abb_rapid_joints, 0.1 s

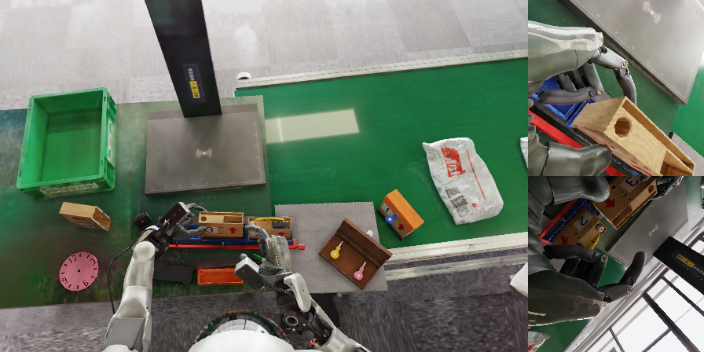R joints -14 0 47 -112 47 -12 31, 349 12 295, 38 80 -46, 88 -15 46, 61, tips 23 104 123, 22 176 123, 2 108 56, -15 114 66, -36 110 60. L joints -32 3 -3 -58 -12 -36 -4, 481 159 141, -7 -95 -32, -99 4 11, 39, tips 21 -108 126, 23 -159 127, 2 -109 60, -15 -115 69, -37 -114 64. Camera 73 -34 1300, 43 -1 -90, -3 -100 -1
T_ROB_R: MoveAbsJ [-13.8,-0.1,46.6,-112.3,46.5,-12.1,31.2], vmax, fine, tool0;
T_ROB_R: g_MoveTo 61.4;
T_ROB_R: Set_thumb [22.5,104.1,123.3];
T_ROB_R: Set_index [22.3,175.9,123.4];
T_ROB_R: Set_middle [1.8,107.6,56.2];
T_ROB_R: Set_ring [-14.9,114.3,65.7];
T_ROB_R: Set_little [-36.0,109.9,60.4];
T_ROB_L: MoveAbsJ [-31.6,3.0,-2.9,-58.3,-12.4,-35.5,-3.8], vmax, fine, tool0;
T_ROB_L: g_MoveTo 38.9;
T_ROB_L: Set_thumb [21.1,-108.5,125.8];
T_ROB_L: Set_index [22.6,-158.5,127.1];
T_ROB_L: Set_middle [1.7,-109.1,60.2];
T_ROB_L: Set_ring [-14.8,-114.9,68.7];
T_ROB_L: Set_little [-36.9,-114.3,64.4];

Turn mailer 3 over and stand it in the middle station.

T_ROB_R: g_MoveTo 66.3;
T_ROB_R: Set_thumb [22.5,105.0,122.8];
T_ROB_R: Set_index [22.3,175.5,123.4];
T_ROB_L: MoveAbsJ [-32.8,2.5,-2.7,-56.2,-12.3,-35.3,-2.6], vmax, fine, tool0;
T_ROB_L: g_MoveTo 0.0;
T_ROB_L: Set_thumb [21.1,-108.3,126.0];
T_ROB_L: Set_middle [1.7,-109.1,60.1];
